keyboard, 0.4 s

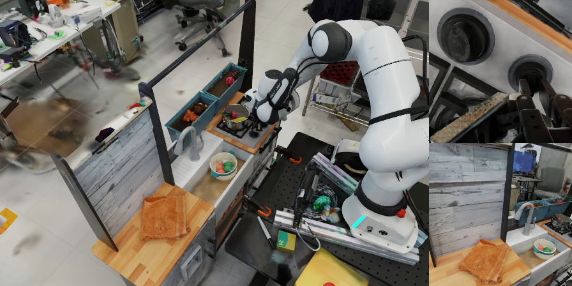R 181 1112 1050, -13 99 8, -3 8 -100, 17. Camera 1267, 0 75 66, 100 0 0

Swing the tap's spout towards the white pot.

-
